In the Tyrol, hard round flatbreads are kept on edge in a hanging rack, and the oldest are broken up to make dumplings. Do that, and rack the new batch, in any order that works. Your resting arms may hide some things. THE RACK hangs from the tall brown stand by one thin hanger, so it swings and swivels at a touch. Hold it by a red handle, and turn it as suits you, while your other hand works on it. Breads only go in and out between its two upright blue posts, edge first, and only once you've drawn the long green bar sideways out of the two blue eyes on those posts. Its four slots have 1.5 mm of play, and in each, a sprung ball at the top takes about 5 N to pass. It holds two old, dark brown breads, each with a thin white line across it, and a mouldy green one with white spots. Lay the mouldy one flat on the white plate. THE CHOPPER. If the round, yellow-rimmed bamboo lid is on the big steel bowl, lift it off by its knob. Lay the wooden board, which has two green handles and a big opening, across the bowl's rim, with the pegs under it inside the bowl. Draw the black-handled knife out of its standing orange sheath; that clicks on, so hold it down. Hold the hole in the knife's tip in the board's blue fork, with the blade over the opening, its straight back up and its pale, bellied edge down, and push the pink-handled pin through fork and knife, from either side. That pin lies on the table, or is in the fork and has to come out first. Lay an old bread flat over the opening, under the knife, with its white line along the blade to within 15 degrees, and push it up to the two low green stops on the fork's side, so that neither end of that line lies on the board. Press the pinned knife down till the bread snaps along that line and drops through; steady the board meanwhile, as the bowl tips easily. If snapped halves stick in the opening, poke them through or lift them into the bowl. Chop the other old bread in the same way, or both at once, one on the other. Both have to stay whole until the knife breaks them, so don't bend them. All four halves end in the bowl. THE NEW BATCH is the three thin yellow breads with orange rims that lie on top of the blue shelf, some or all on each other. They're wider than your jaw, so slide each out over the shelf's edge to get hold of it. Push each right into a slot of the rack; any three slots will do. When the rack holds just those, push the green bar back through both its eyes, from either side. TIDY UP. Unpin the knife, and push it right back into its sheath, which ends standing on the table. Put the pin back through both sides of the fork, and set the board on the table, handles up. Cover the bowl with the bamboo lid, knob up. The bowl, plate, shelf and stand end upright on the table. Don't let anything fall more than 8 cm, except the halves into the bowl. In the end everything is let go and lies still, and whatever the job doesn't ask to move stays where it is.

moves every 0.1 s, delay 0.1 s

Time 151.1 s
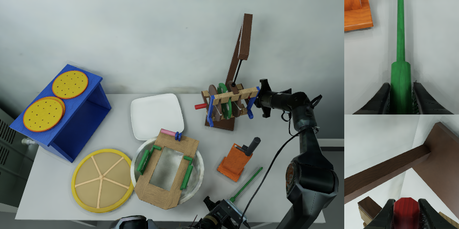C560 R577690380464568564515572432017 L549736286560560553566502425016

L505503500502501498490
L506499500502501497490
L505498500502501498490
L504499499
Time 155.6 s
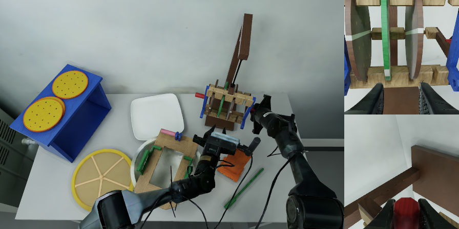C560 R577691365498568574477571434017 L538683342536520591593501463027

L497495514502497500500
L497495513502497500500
L496495514502497500500
L495496512
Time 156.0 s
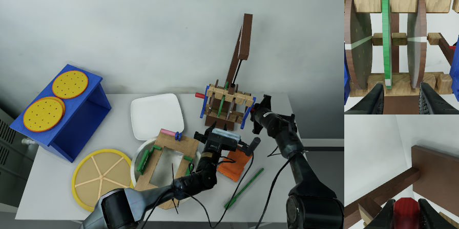C560 R577691365499568574477571434017 L540682345535518592593501464027

L495497509
L495498507
L495498506
L495498505
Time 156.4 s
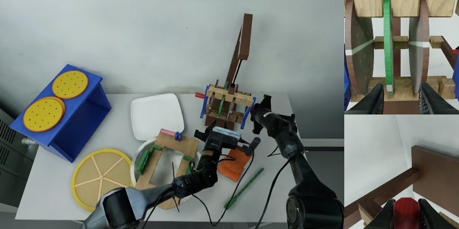C560 R577691365499568574477571434017 L539682346534518592594502465027

L495498505
L495499505
L497499503
L498499501
hold
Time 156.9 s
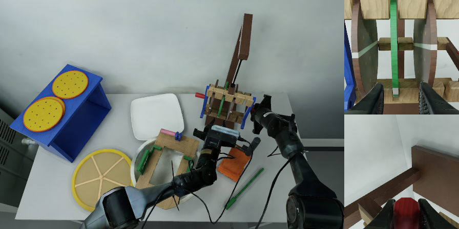C560 R577691365499568574477571434017 L538682348533518593594502466027

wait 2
L500499503
L501499506
L501499506
L502501507500500499500
L503502507
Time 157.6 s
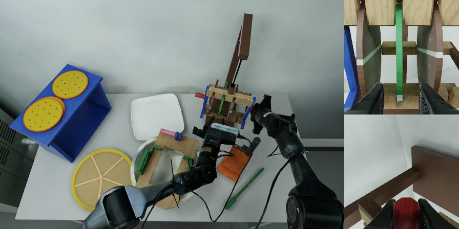C560 R577691365499568574477571434017 L538681350532517593595502468027

L504503506
L504502506
L504502507
L505502506
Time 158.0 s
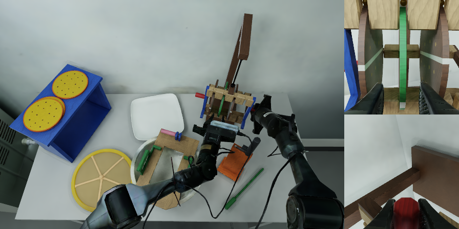C560 R577691365499568574477571434017 L538680352531516594595501468027

L505503506
L506504506
L506504505
L506504506
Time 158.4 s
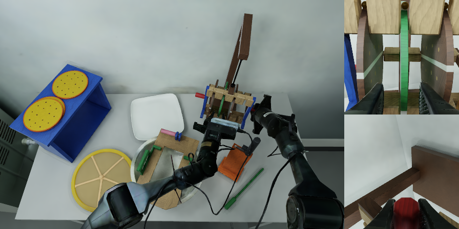C560 R577691365499568574477571434017 L539680354531516594595501468027

L506503507
L506503506
L506503506
L506503506
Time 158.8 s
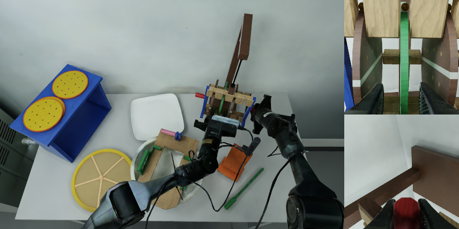C560 R577691365499568574477571434017 L540680357531516594595501468027

L506503505
L506503506
L506503506
L506503506
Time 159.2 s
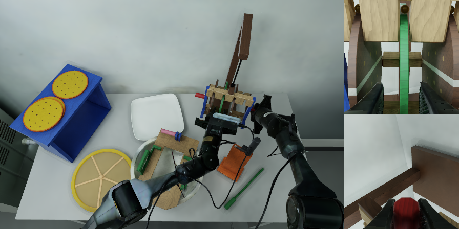C560 R577691365499568574477571434017 L541680359531516594595501468027

L505503503
L504503501
L504503499499502500472
L504503499499502500472
